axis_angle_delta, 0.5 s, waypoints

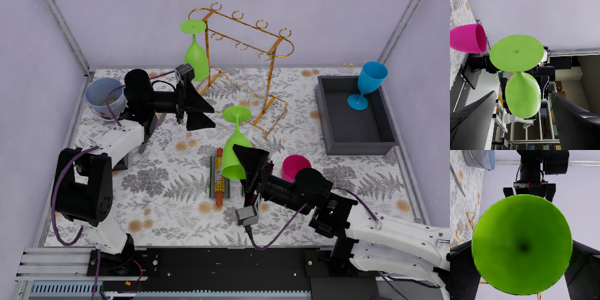R 186 -9 282, 41 91 -2, 0 2 100, 78. L 308 57 292, -4 -100 0, -7 1 100, 66. Camera -173 11 945, 50 1 -86, 1 -100 -1

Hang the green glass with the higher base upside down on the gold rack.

right position: 0.0 0.0 0.0; rotation: -0.52 0.74 -0.43 0.1; gripper: 6.0
left position: -0.9 -0.1 -0.9; rotation: 0.13 0.87 -0.47 6.1; gripper: 6.5
